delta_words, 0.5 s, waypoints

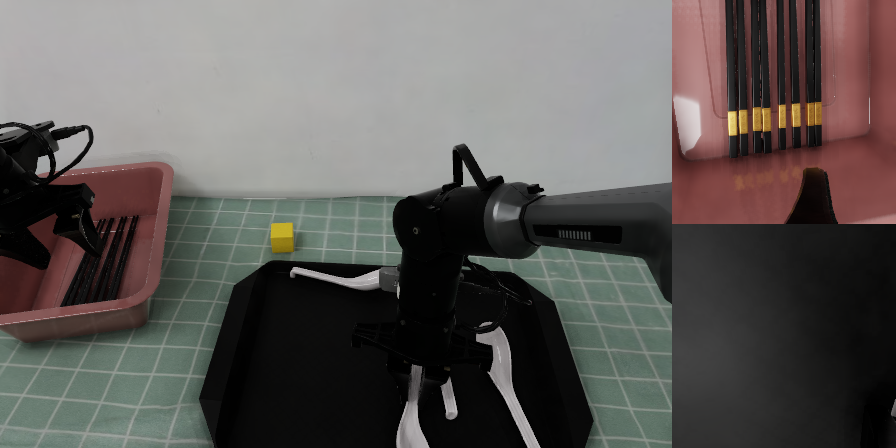R 84 508 293, -3 98 -18, 97 -1 -23, 12. L -315 393 406, 20 97 17, 97 -22 9, 60. Camera 529, -1 66 75, 100 1 0

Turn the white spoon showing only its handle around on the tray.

R up 37 away 1 tipleft 1 close 12 L right 0 tipaway 0 close 1
